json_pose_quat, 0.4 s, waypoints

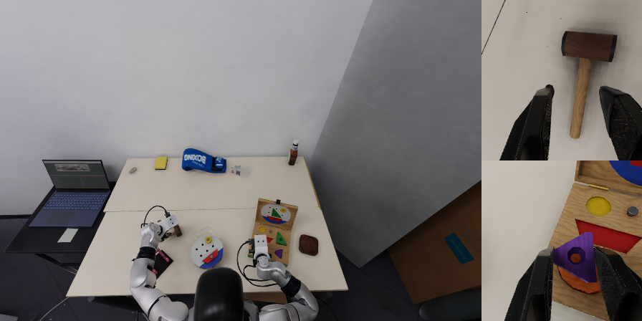R 298 -130 94, 79 5 -61, 6 -100 -1, 31. L 382 296 70, 43 -11 -90, -77 -56 -30, 35. Camera -62 -44 1023, 69 -2 -73, -3 -100 0
{"right": {"position": [0.298, -0.130, 0.094], "rotation": [0.019, -0.896, -0.023, -0.444], "gripper": 0.031}, "left": {"position": [0.382, 0.296, 0.070], "rotation": [0.055, -0.855, 0.466, -0.220], "gripper": 0.035}}

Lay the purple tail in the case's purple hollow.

{"right": {"position": [0.285, -0.193, 0.091], "rotation": [-0.034, -0.896, 0.072, -0.436], "gripper": 0.000}, "left": {"rotation": [0.055, -0.856, 0.465, -0.220], "gripper": 0.036}}
